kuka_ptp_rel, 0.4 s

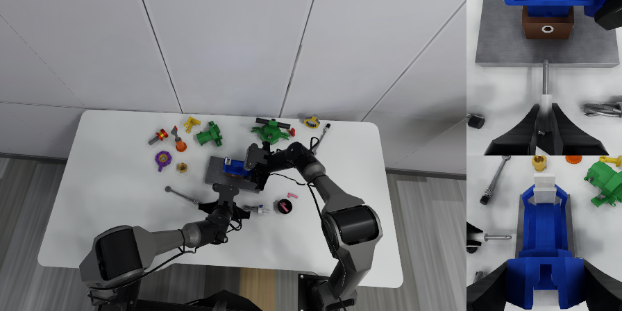R joints 17 113 -71 47 47 -98, 366 -76 94, 8 59 -80, 99 -13 0, 67. L joints -64 113 -60 50 33 -97, 256 -10 44, 49 -8 -87, -14 -99 1, 14. Camera 58 -45 958, 38 3 -92, 5 -100 -1

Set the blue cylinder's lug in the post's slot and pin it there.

R: PTP_REL {A1 -0.03, A2 0.93, A3 0.74, A4 1.20, A5 -1.09, A6 -1.78}
R: GRIP(25.8)
L: GRIP(0.0)
